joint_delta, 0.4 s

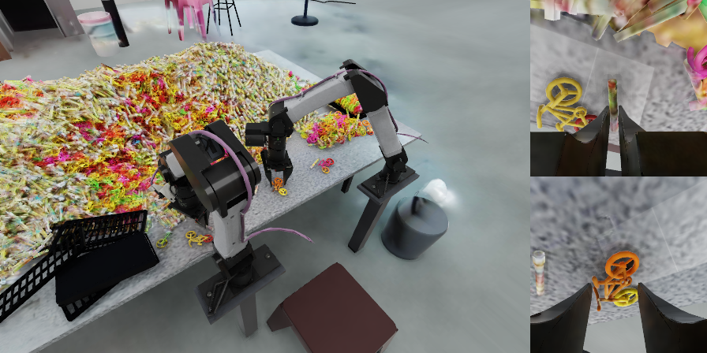R joints 54 124 91 -57 3 79, 213 29 24, 4 -3 -100, -43 -90 1, 45. L joints 5 84 41 -41 -2 -22, 205 320 22, 10 4 -99, 46 -89 1, 8. Camera -263 416 686, 57 -40 -72, -57 -82 0

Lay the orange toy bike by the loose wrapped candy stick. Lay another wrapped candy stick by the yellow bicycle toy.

R501492509489515501516 L510502497502497506512
